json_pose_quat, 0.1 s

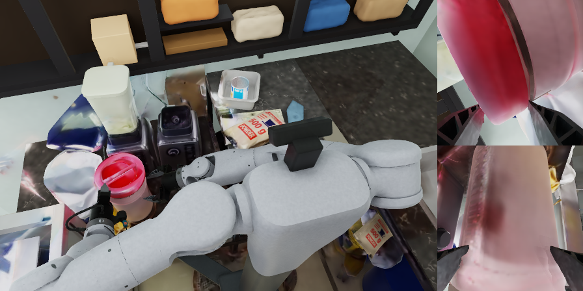R 351 349 173, 21 87 -45, -97 23 0, 83. L 330 486 262, 96 0 -28, -26 38 -89, 42. Camera -216 222 1168, 56 -15 -81, -25 -97 0
{"right": {"position": [0.351, 0.349, 0.173], "rotation": [0.410, -0.528, 0.670, 0.323], "gripper": 0.083}, "left": {"position": [0.330, 0.486, 0.262], "rotation": [0.498, -0.445, 0.665, -0.334], "gripper": 0.042}}

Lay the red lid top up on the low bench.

{"right": {"position": [0.352, 0.349, 0.173]}, "left": {"position": [0.330, 0.486, 0.275], "rotation": [0.499, -0.448, 0.662, -0.334], "gripper": 0.030}}
